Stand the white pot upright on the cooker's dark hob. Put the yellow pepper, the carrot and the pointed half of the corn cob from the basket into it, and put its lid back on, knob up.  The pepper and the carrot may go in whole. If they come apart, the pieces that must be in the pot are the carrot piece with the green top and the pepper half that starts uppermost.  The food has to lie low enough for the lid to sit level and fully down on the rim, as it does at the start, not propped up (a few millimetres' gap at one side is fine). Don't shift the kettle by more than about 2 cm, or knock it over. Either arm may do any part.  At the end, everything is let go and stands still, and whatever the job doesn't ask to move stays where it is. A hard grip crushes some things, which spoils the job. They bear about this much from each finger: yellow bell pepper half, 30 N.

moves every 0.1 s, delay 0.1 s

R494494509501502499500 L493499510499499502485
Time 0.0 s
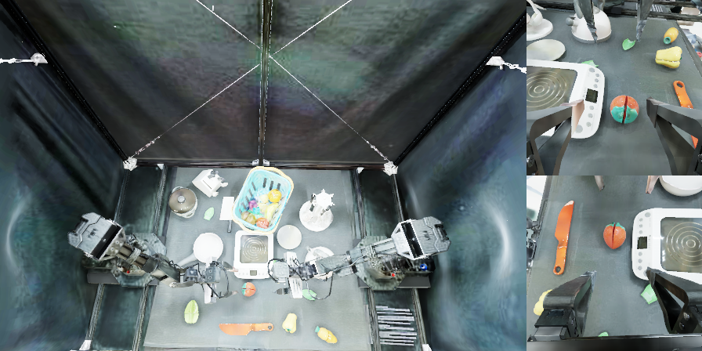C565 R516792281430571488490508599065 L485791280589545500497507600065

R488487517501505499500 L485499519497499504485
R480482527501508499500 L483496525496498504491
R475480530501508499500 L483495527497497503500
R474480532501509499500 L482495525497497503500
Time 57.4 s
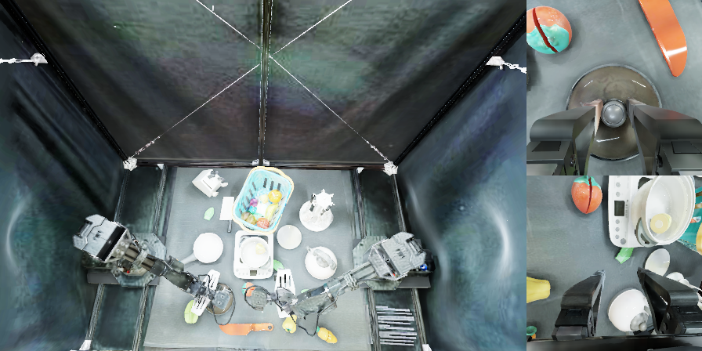C565 R522787280476589539493458591041 L468810266543588480540501592024

R514503476501476501500
R514504476501476501500
R514504476501475500500
R514504477501475500500
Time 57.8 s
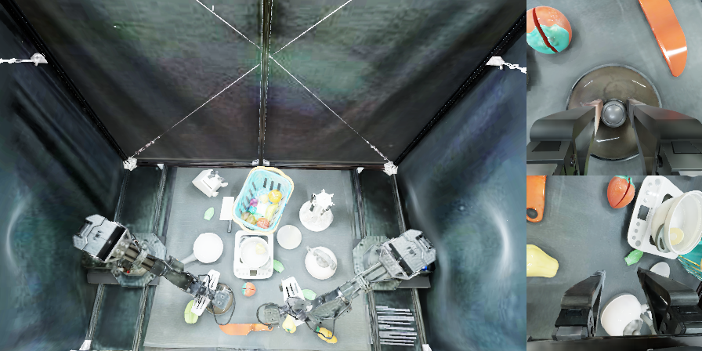C565 R526789273465588531468457584041 L468810266543588480540501592024

R515506477501476500500
R515506477500476500500
R515507476500476500500
R514508477501476500500
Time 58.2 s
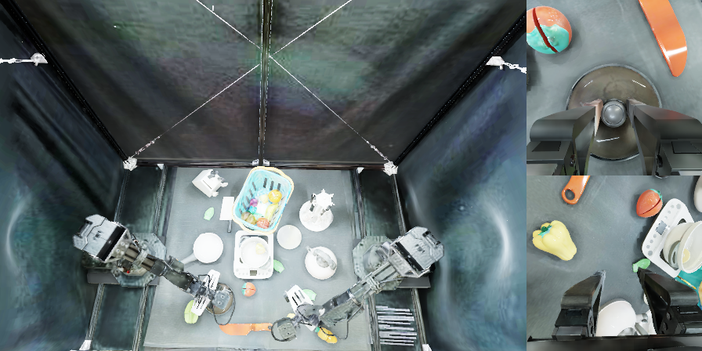C565 R530791266458588521444456571041 L468810266543588480540501592024

R515509477501476500500
R515509478501476500500
R510506484500484500500
R509508486500486500500
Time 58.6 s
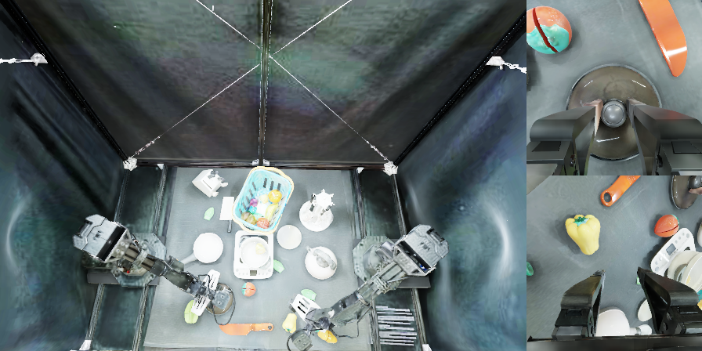C565 R533793260454588511427455552041 L468810266543588480540501592024

R509508487500486500500
R510508486500485500500
R508506489500489500500
R506506491500491499500
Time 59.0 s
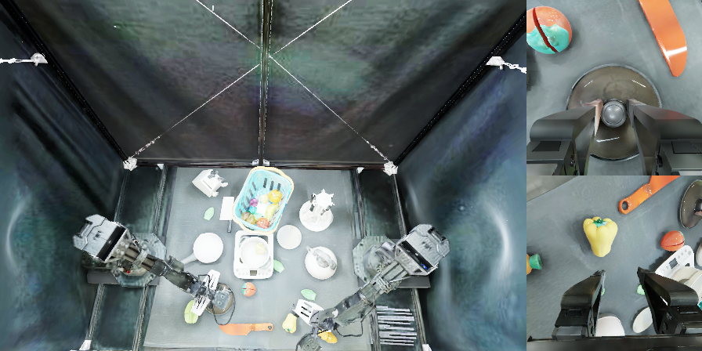C565 R535796256452588504420455539041 L468810266543588480540501592024

R505506492500492499500
R506508492500491499500
R507509493500491499500
R507509492500491499500
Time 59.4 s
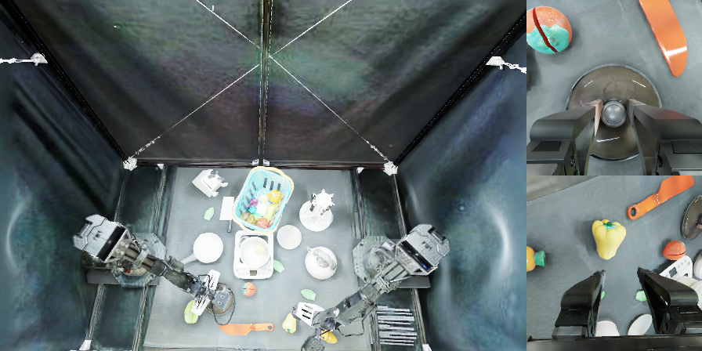C565 R536797255452588500416455531041 L468810266543588480540501592024

R506507493499494499500
R505505495499497499500
R504504496
R503503496
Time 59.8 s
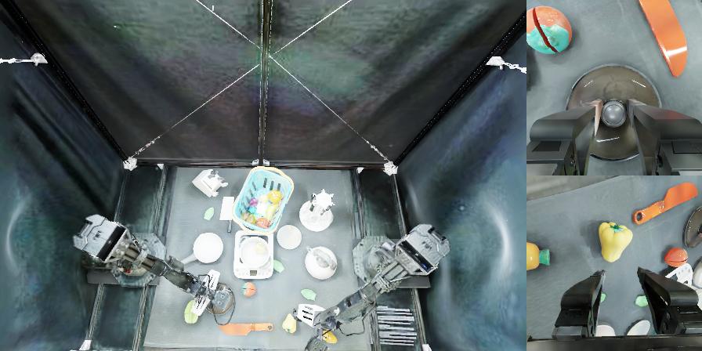C565 R537799254452588497415455526041 L468810266543588480540501592024

R504503497
R504503497
R503502498
R502502498
R501502499
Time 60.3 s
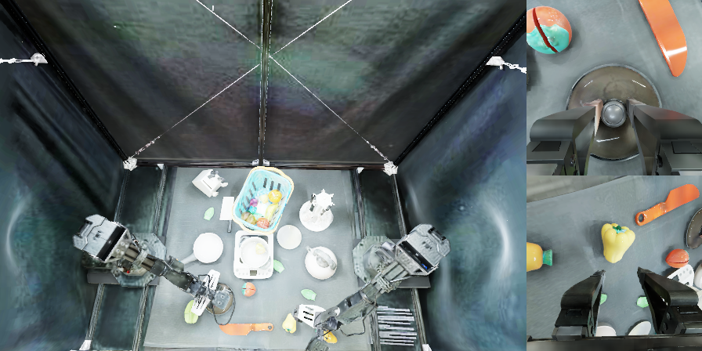C565 R537799253453588496414455526041 L468810266543588480540501592024

hold
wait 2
R500504499501501500513
R499507499501503500513
R498507497501504500507
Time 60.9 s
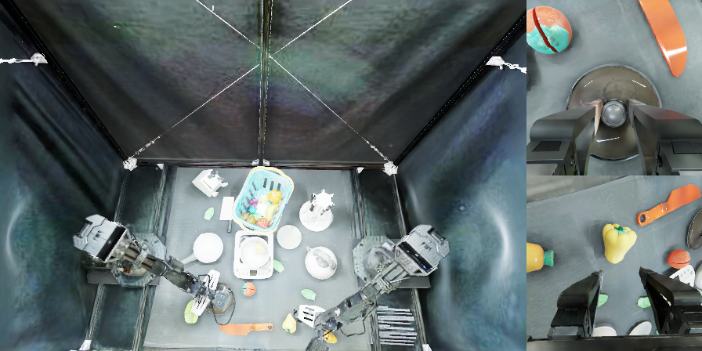C565 R538800253453588496414455526049 L468810266543588480540501592024

R496506497500504500500
R495505495499504501500
R494504496499503501500
R493504496
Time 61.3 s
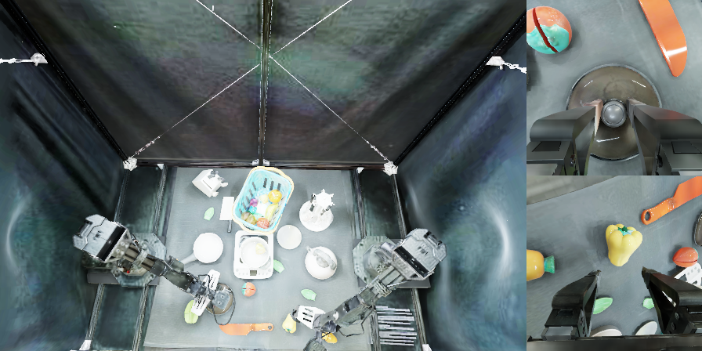C565 R538803253454589499415456529053 L468810266543588480540501592024

R493504496
R492504496499502501500
R492504497
R492504497
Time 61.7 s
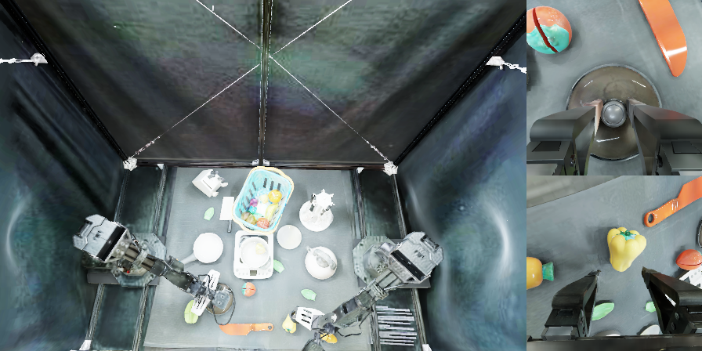C565 R537806252454589500415456530053 L468810266543588480540501592024

R492505497
R493504498499502501500
R492503499
R491503500
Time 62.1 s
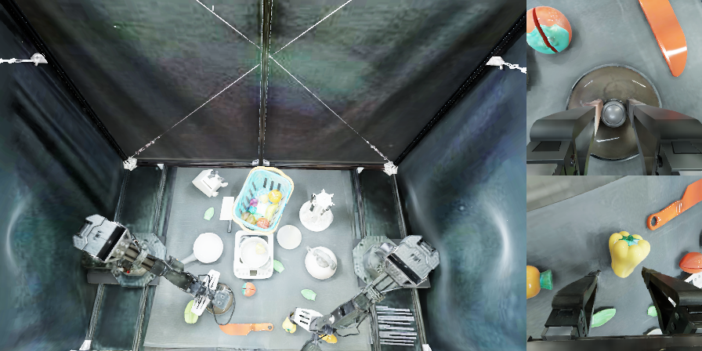C565 R536809251454589500415456530053 L468810266543588480540501592024

R490504500
R490504500
R492502500
R494499499
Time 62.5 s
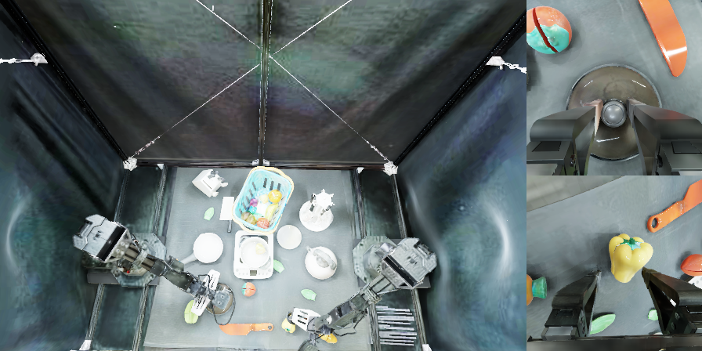C565 R534811251453588500416456530053 L468810266543588480540501592024

R496499499
R497499500
R497499499
R497498499
R497499500
R498498500
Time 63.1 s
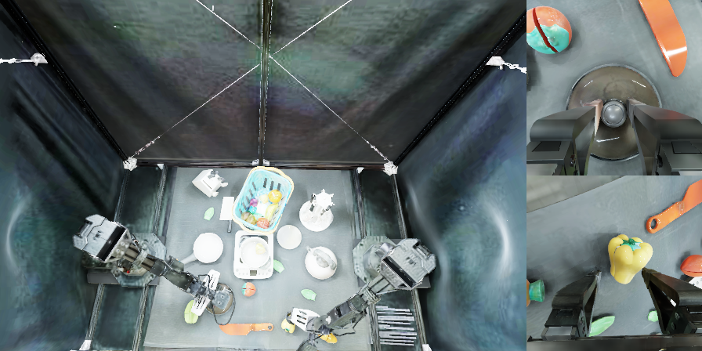C565 R534811251453588500416455531053 L468810266543588480540501592024

R498499501
R498499501
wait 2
R499499500500500500495
R500499499500500500495
R500500500500500500490
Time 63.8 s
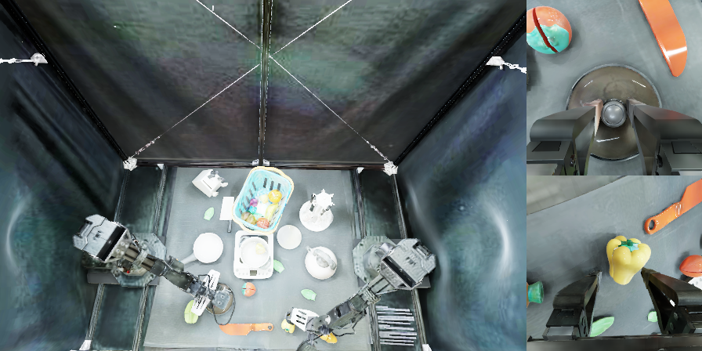C565 R533811251453588500416455532050 L468810266543588480540501592024

R500500500500500500490
R501500500500500500490
R503501499500500500490
R503501499500500500490
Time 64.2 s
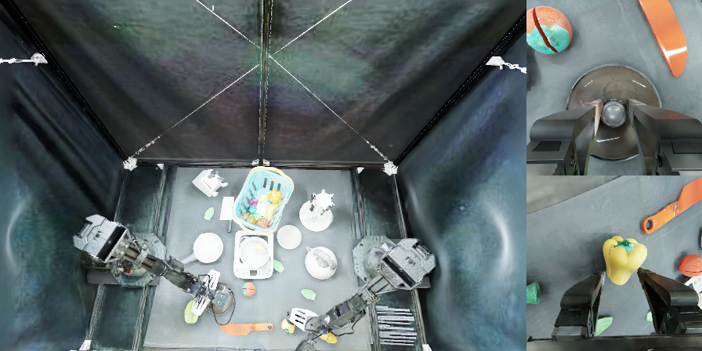C565 R532810251452588500417455532041 L468810266543588480540501592024

R502501500501500500490
R503501499501499500495
R502501500500499500495
R502501500500500500495
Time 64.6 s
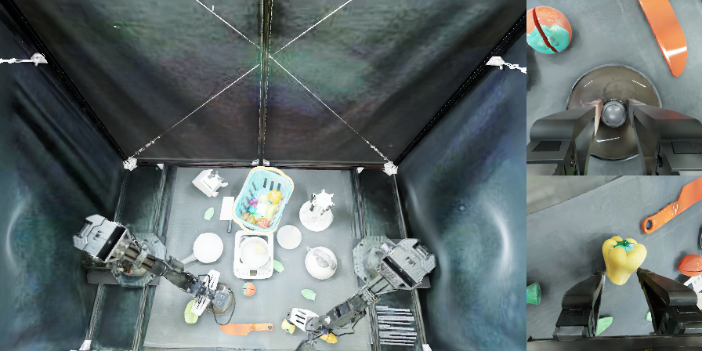C565 R532810251452588500417455532040 L468810266543588480540501592024

R501501500500500499505
hold
hold
hold
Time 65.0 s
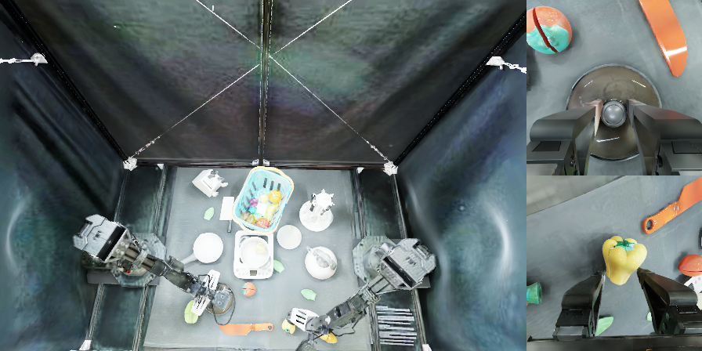C565 R533810251452588500417455532040 L468810266543588480540501592024

hold
R500490501
R500480501
R498474502497507501500
R493470502493514502500
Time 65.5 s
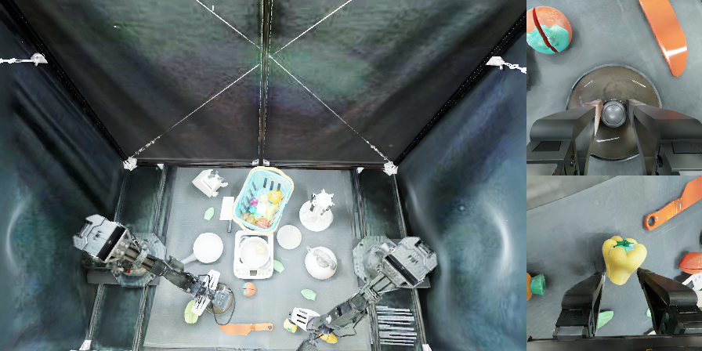C565 R534808252454589501416456532040 L468810266543588480540501592024

R489471505490519503500
R486473509490521502500
R484475513490522502500
R482476516490523503500
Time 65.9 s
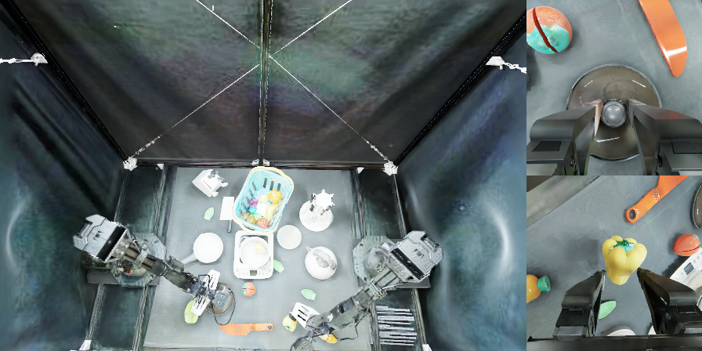C565 R533801253454589503425460553040 L468810266543588480540501592024

R481477516489522503500
R480478517490522503500
R480479518490522503500
R480480519490522503500
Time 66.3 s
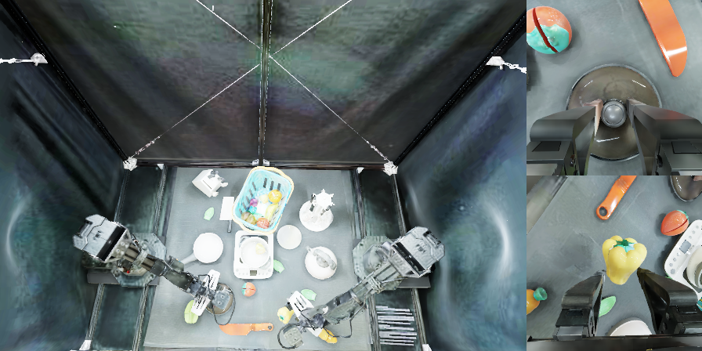C565 R530796259455589505443466575040 L468810266543588480540501592024

R480482519490522503500
R480482519490522503500
R480481520490522503500
R480481520490521503500
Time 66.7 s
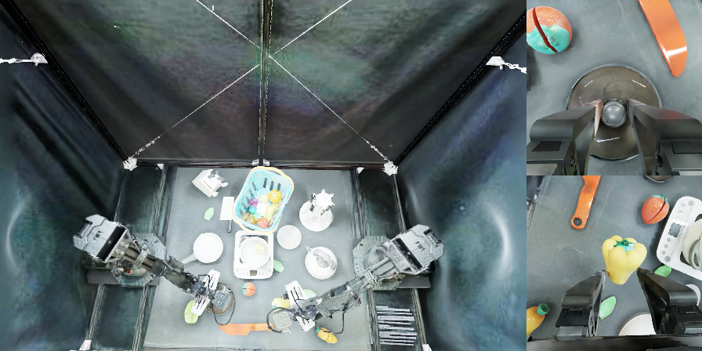C565 R526793265456589508465475590040 L468810266543588480540501592024

R480482521490521503500
R479483521490522503500
R479483521490522503500
R479485521490522503500
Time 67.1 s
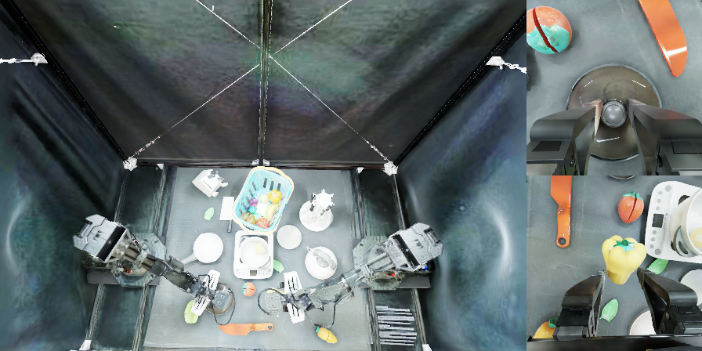C565 R522790271457590509489485598040 L468810266543588480540501592024

R480487522491521503500
R480488522491521502500
R480489522491521502500
R480491523491522502500
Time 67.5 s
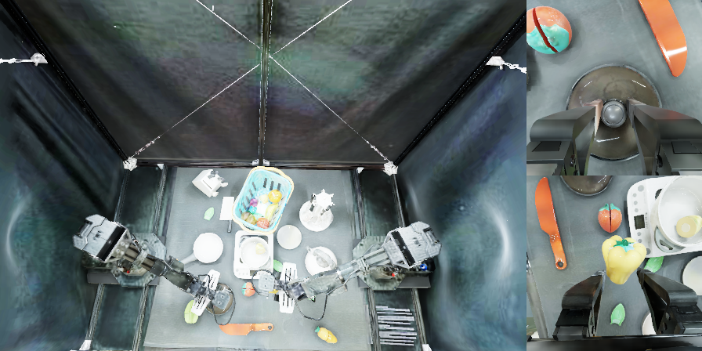C565 R517787277458590509515497599040 L468810266543588480540501592024

R480491524491522502500
R480491523491521502500
R480491524492521502500
R481492523492521502500
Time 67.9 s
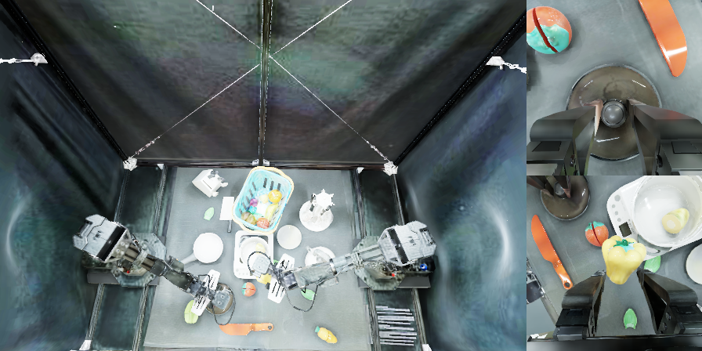C565 R513786283460591510541508591040 L468810266543588480540501592024

R480492524491521502500
R480492524491521502500
R481493526491521502500
R481494526492521502500
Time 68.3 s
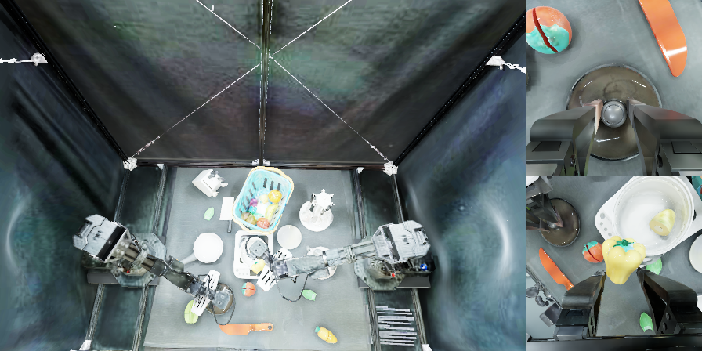C565 R508785289463592510562517576040 L468810266543588480540501592024

R480495525492521502500
R481495524492521502500
R486495519495514502500
R487495518496512502500
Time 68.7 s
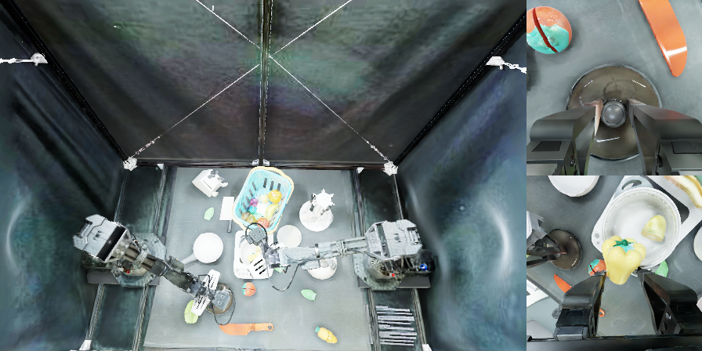C565 R504785295465593510579524556040 L468810266543588480540501592024

R487496516495512502500
R487497517495512502500
R489496515497509502500
R490497514498508502500
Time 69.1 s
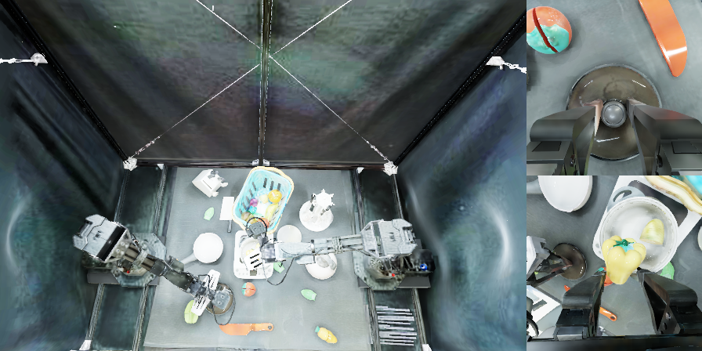C565 R501786298466594509586527543040 L468810266543588480540501592024

R491498512498508502500
R491499512497508502500
R491499513497508502500
R491499514498508502500
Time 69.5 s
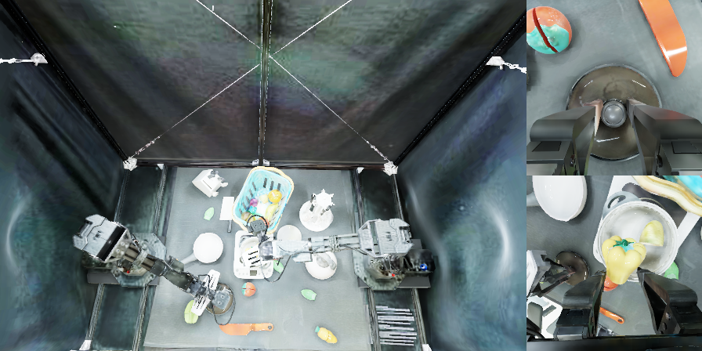C565 R500788299467594508589528535040 L468810266543588480540501592024

R491497512499505502500
R493495509500503502500
R494493507
R494493508
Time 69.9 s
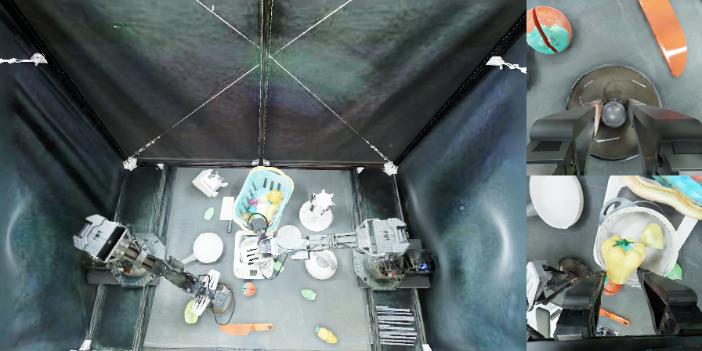C565 R499789300468594508591529529040 L468810266543588480540501592024

R494493507
R494494508
R496495507
R497496505
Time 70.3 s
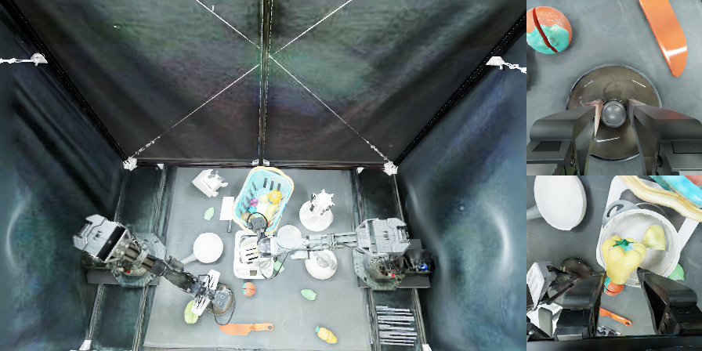C565 R498788301466594508591530528040 L468810266543588480540501592024

R499499502
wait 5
R500502500
R499506500
R499508500
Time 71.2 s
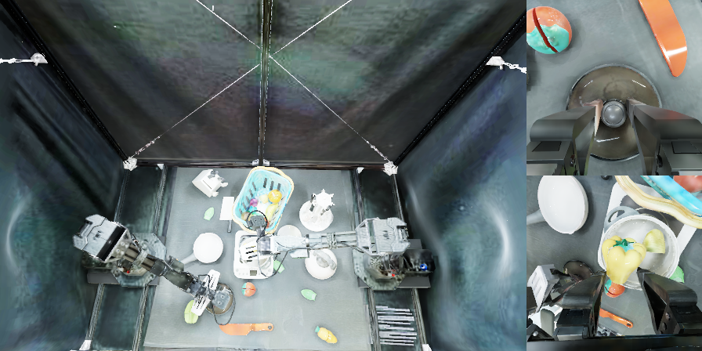C565 R497787302466593509591531528040 L468810266543588480540501592024

R500511500
R501512499
R502513500
R503513500
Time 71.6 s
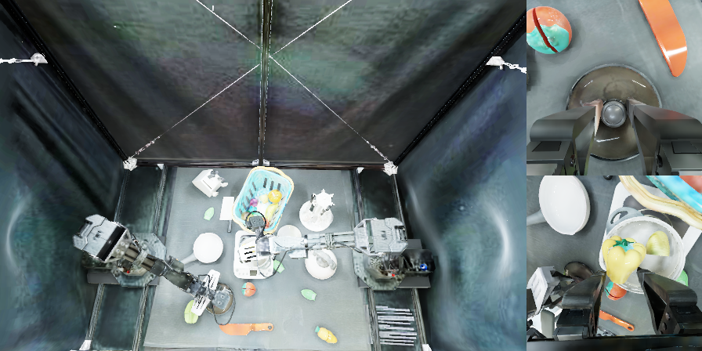C565 R496789302465593509591532528040 L468810266543588480540501592024

R503514500
R504515500
R504514500
R504514500
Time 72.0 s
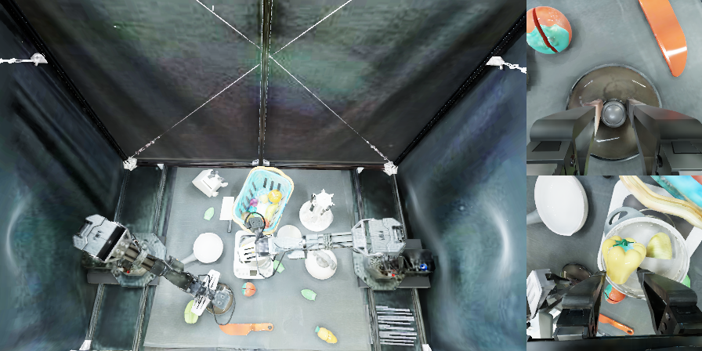C565 R496792302465593509590532529040 L468810266543588480540501592024

R503513500
R503514500
R504514500
R504514500
